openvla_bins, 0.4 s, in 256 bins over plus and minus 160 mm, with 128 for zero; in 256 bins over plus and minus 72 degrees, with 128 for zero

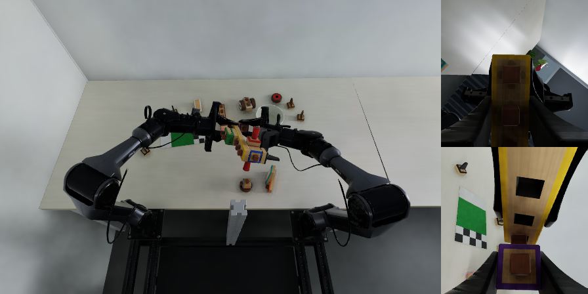R 79 -69 802, -83 -25 50, 3 -91 -41, 31. L 37 -61 768, 92 3 40, 20 -90 -38, 31. Camera 934, 0 -48 -88

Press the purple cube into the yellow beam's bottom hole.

127 125 129 128 128 128 0 128 129 127 128 128 129 0
